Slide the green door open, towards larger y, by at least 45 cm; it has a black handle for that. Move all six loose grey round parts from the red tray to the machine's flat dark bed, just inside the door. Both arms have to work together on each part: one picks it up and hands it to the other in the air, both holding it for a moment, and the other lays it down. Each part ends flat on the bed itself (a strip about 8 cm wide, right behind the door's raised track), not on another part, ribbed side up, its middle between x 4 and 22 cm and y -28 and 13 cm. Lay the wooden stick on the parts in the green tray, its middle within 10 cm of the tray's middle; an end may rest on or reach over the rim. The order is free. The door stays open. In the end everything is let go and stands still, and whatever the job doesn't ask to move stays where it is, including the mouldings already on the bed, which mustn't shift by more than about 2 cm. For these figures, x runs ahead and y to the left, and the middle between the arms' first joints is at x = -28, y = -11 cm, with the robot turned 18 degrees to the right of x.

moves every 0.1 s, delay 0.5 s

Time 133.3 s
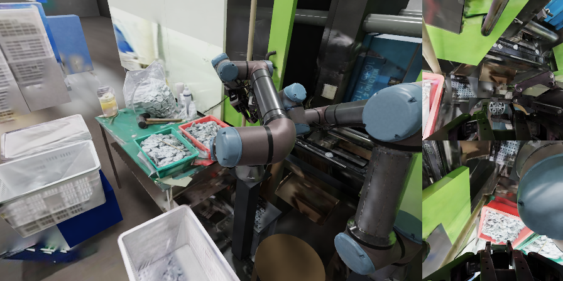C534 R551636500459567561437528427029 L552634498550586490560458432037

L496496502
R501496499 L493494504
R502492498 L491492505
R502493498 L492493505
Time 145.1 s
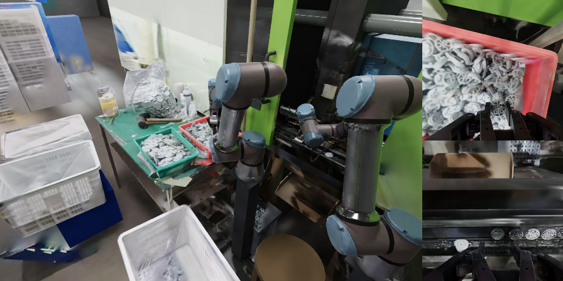C534 R644686514542584534437500578050 L512682535504600499577496436028

R495482496 L513486495500501496490
R496487497 L509490497500501497490
R498491498 L505494498
R498494499 L503496499
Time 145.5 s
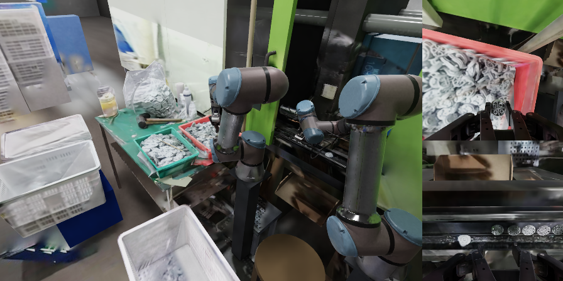C534 R643681513543584534437500578050 L516678534508600499576493436028

R499496499 L501497500
R499497500 L501498500
L501498501
hold
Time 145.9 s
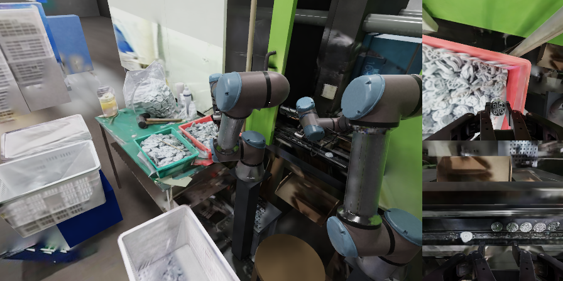C534 R642676512543584534437500578050 L519674532512599498575490435028

hold
hold
hold
hold
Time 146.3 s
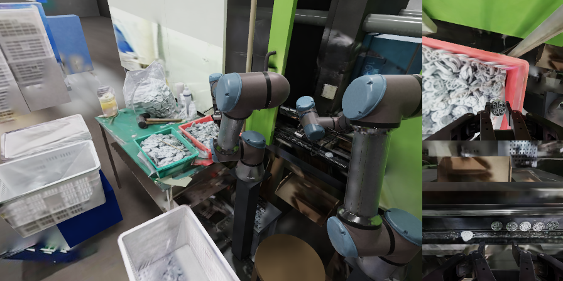C534 R641675512543584534437500578050 L520673532513599498575489435028

L502498498500500499490
L510489494499500497490
L521477487499501493490
L535462477498502488490
L547448466498503484490
L557437454497504481490
L562429443497504479490
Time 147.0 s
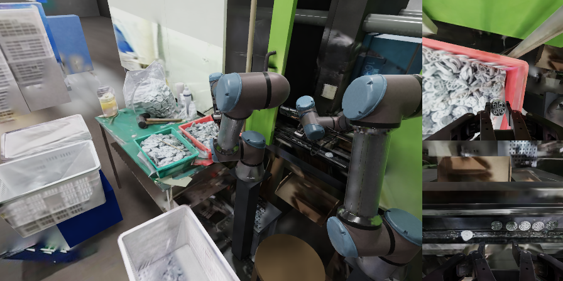C534 R641675512543584534437500578050 L520673532513599498575489435028

L564426434497504478490
L562427429497504479490
L556434429497503480490
L547444436497502483490
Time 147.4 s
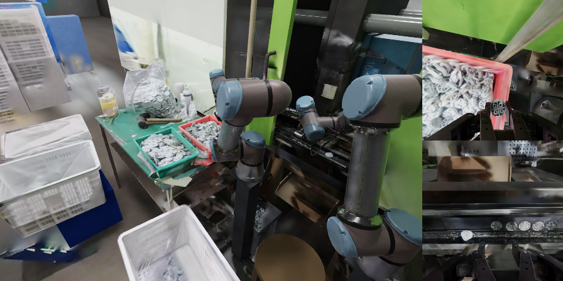C534 R641675512543584535437500578050 L527665527521598497573482434028

L535458449497502487490
L523473466498501491490
L513484480499501495490
L507492489
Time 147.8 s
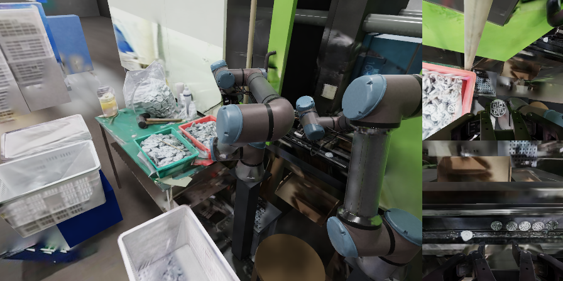C534 R641675512543584534437500578050 L542648513538592493566468432028

L503496495
L502498498
L501499499
hold
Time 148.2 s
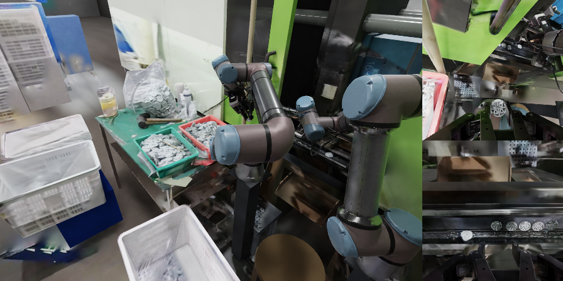C534 R641675512543584534437500578050 L552637500548587490561459432028

hold
hold
hold
R498499500499498501500
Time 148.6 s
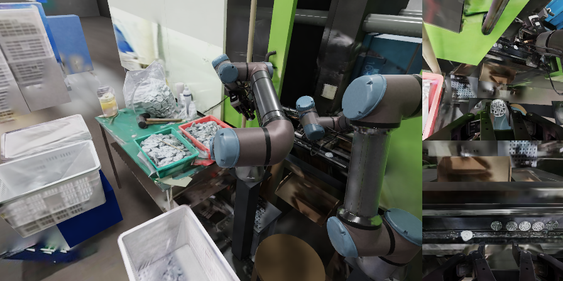C534 R641675512543584534437500578050 L553635498550586490560458432028

R492498500499495501500
R483495502499490501500
R472491503499483501500
R460487504499476501500
R448482504499469501500
R437478503499463501500
R427473501500457500500
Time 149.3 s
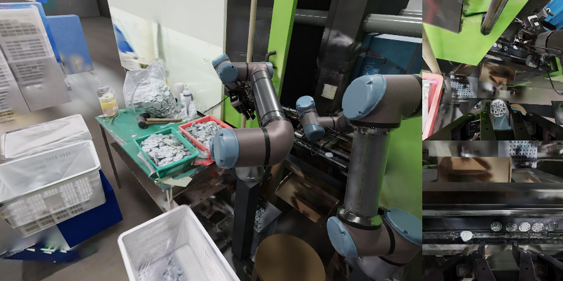C534 R641675512542584535436500577050 L553635498550586490560458432028

R419469499501452499500
R412465496503448498500
R407461492505445496500
R404457487508443495500
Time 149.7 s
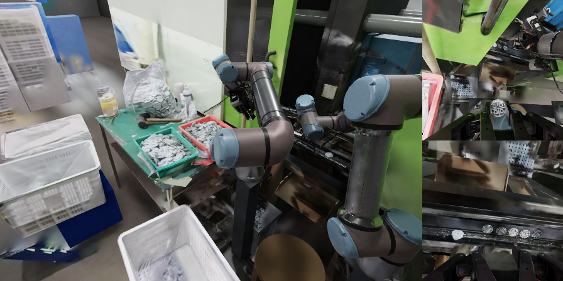C534 R632672513534585540423500564050 L553635498550586490560458432028

R403454482510443494500
R404452478513443493500
R407451474514444492500
R411451470516446492500
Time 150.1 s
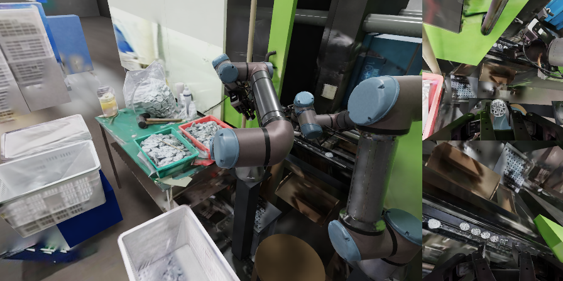C534 R617667513520585549407501536050 L553635498550586490560458432028

R418452468517450492500
R425455467517454493500
R434459468517459493500
R444464470515465494500
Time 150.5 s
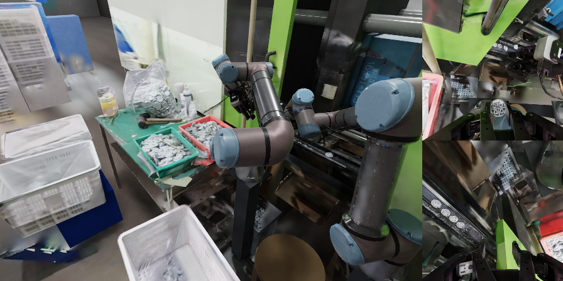C534 R591655509495581559401505484050 L553635498550586490560458432028

R455470475513472495500
R468478481510480497500
R479485487507487498500
R488491492504493499500
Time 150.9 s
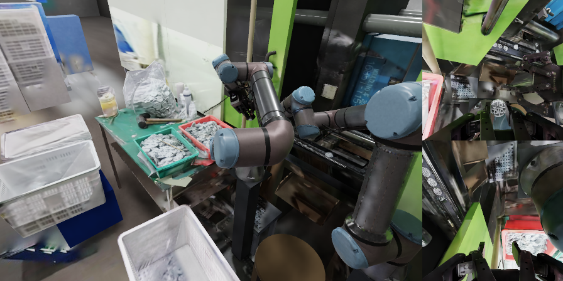C534 R573646503476575562415514450050 L553635498550586490560458432028

R494495496502496499500
R497497498
R498498499
R499499499
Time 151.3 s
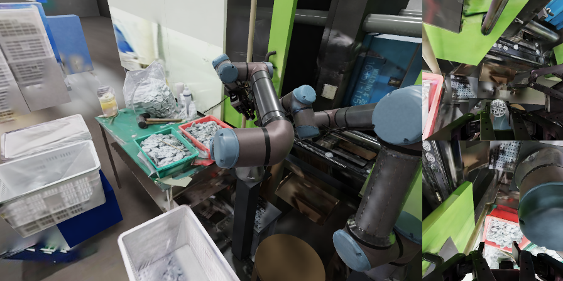C534 R560638497462569562432525431050 L553635498550586490560458432028

R499499499
hold
hold
hold
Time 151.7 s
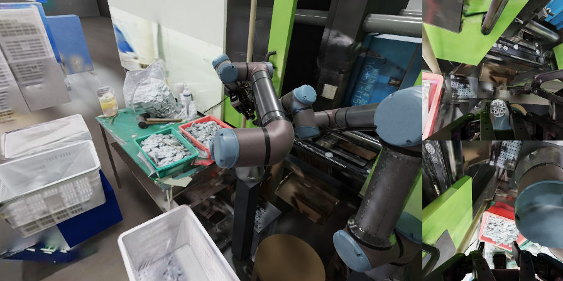C534 R558636495459567561437528427050 L553635498550586490560458432028

hold
R496500504500500501495
R491501508
R488502511500500501491
R486503513500500500491
R488503512500500500495
R488503511500501500494
R489503510
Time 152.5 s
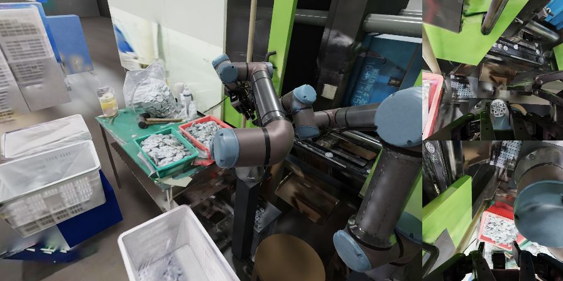C534 R557635495458567561437528427050 L553635498550586490560458432028

R491503509
R493503507
R495502505
R497502503
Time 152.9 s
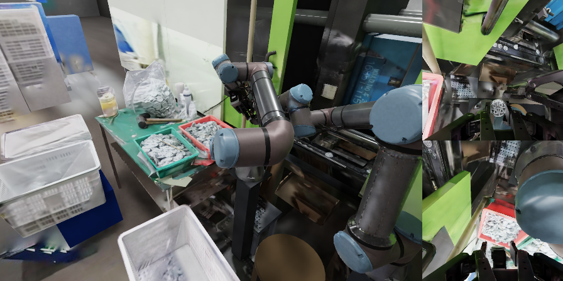C534 R554635497458567561437528427042 L553635498550586490560458432028

R499502502500500500478
R499502502500500500478
R500501501500500500478
hold
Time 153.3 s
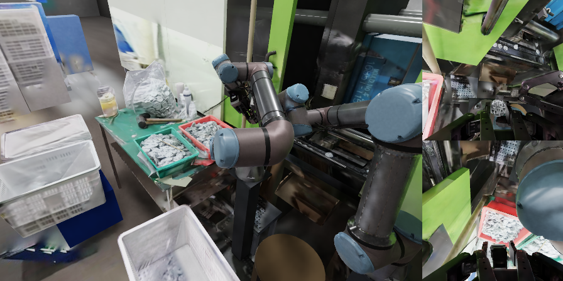C534 R552636499458567562437528427039 L553635498550586490560458432028

R500501500500500500489
R500501500500500500489
R500501500500500500489
hold
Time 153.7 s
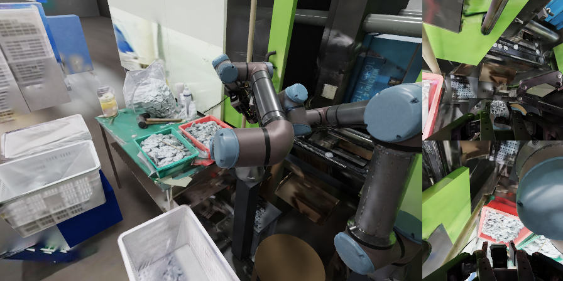C534 R551636500458567562437528428034 L553635498550586490560458432028

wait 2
L500500499500500500514
L500500499500500500510
L500500499500500500510
L500500499500500500510
L498498500
L497495501
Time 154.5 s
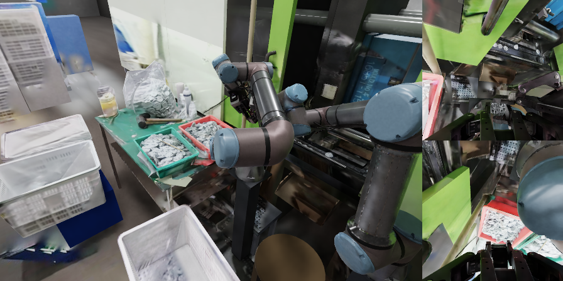C534 R551636500458567562437528428028 L553635498550586490560458432028

L496493501
L495492502
L494492502
L494493502
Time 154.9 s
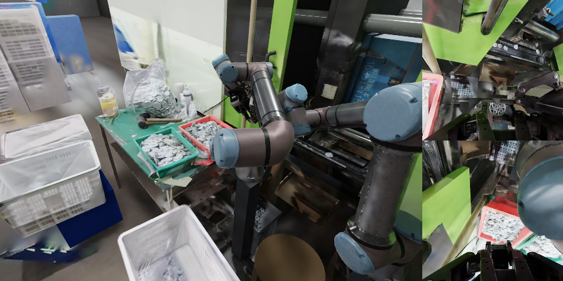C534 R551636500458567562437528428028 L553635498550586490560458432038

L494494502
L495494502
L495495502
L496495502
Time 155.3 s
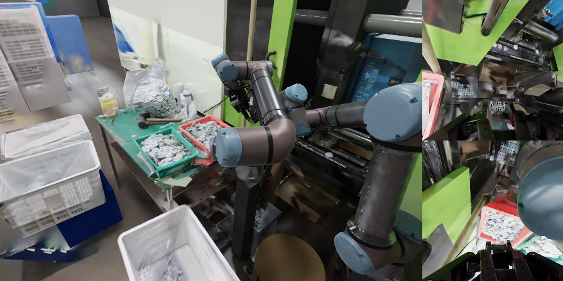C534 R551636500458567562437528428028 L552634498550586490560458432038

L496496502
R501496499 L494494504
R502492497 L491492505
R502493497 L492493505
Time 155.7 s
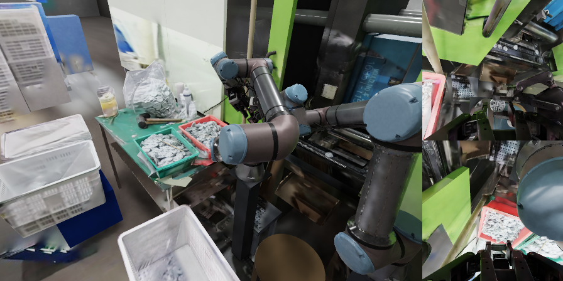C534 R551636500458567562437528428028 L551632499550586490560458432038

R502494498 L493494504
R501496499 L496496503
R501498500 L497498502
L498499501
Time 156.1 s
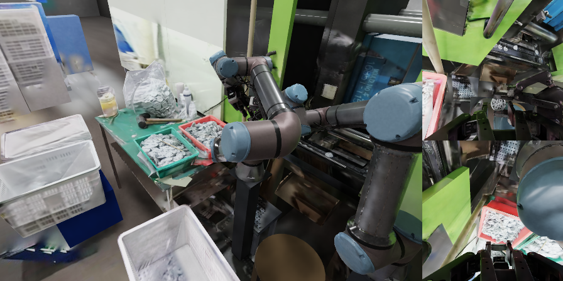C534 R551636500458567562437528428028 L550631499550586490560458432038

hold
hold
hold
hold
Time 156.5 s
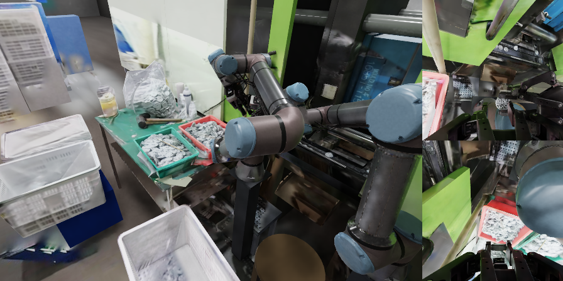C534 R552635499458567562437528428028 L548630500550586490560458432038

hold
R502502501499501500490
R508506504497504500490
R518512508495510501490
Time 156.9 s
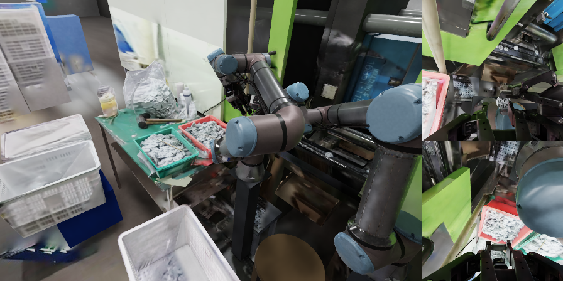C534 R552634499458567562437528428028 L548630500550586490560458432038

R531519514492517503490
R544528519489525504490
R557536522486532506490
R570542524484539507490
R581547524483545507490
R591550522483550508490
R598552519484554508490
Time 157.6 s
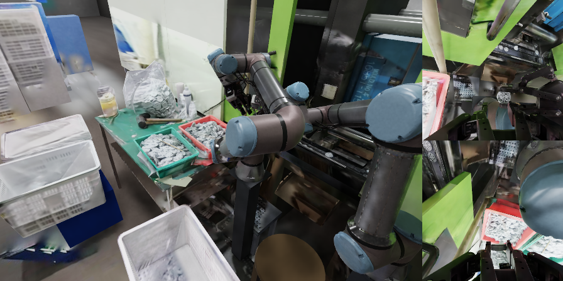C534 R555636501462568562432525431028 L548630500550586490560458432038

R604552514485557508490
R608551509487559507490
R609549504490560507490
R609547499492560505490
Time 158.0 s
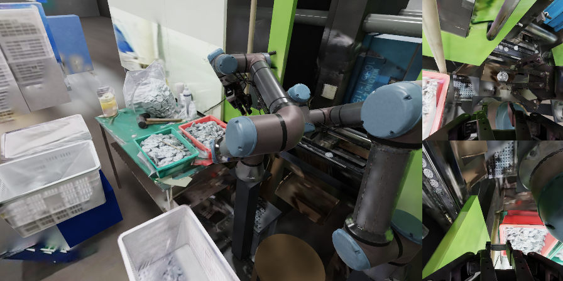C534 R571645507477574563413513453028 L548630500550586490560458432038

R606543494494559504490
R601539489496557503490
R595534486498553501490
R586530483500548500490
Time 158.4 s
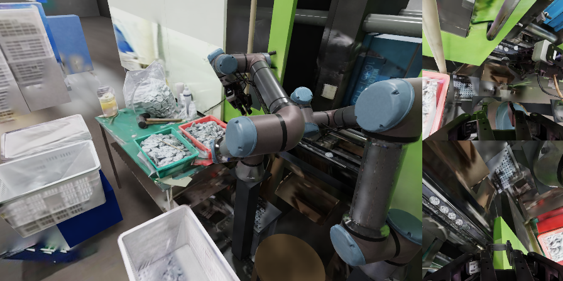C534 R595656511500582558400503496028 L548630500550586490560458432038

R576525483501543499490
R564521483501536498490
R551516485501529498490
R537512488501521498490
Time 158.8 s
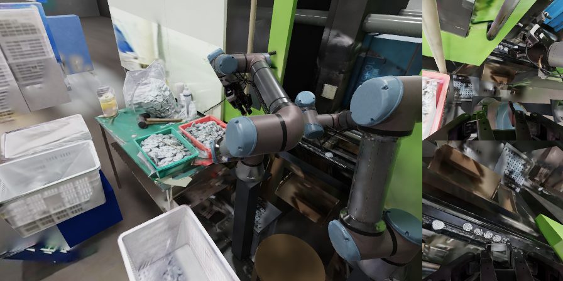C534 R621666511523585547410500544028 L548630500550586490560458432038

R524508492501514499490
R514506495500508499490
R507504497500504500490
R503504498
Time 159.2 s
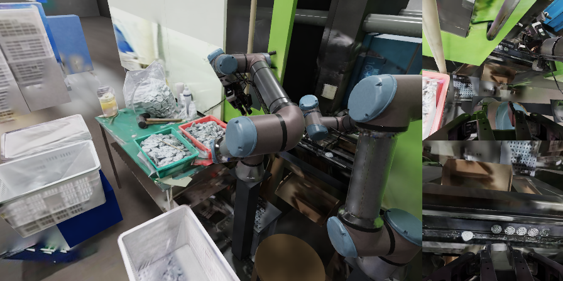C534 R638672507538585537430500571028 L548630500550586490560458432038

R501503498
R501503498
R500503499
R500502499
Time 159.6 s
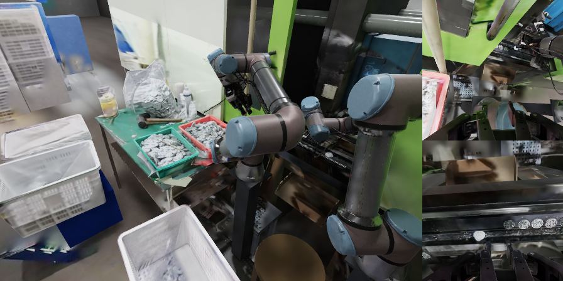C534 R646674505545584531443500582028 L548630500550586490560458432038

hold
hold
hold
R502505502
